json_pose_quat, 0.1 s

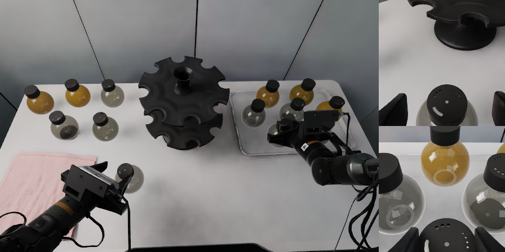R 381 -297 103, 86 3 -51, 3 -100 1, 41. L 224 179 143, 76 -42 -49, -49 -87 -1, 65. Camera 1 16 687, 55 -3 -84, -3 -100 2
{"right": {"position": [0.381, -0.297, 0.103], "rotation": [0.005, -0.869, -0.017, -0.495], "gripper": 0.041}, "left": {"position": [0.224, 0.179, 0.143], "rotation": [0.125, 0.835, -0.220, 0.489], "gripper": 0.065}}

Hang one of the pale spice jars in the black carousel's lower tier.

{"right": {"position": [0.381, -0.296, 0.111], "gripper": 0.035}, "left": {"gripper": 0.064}}
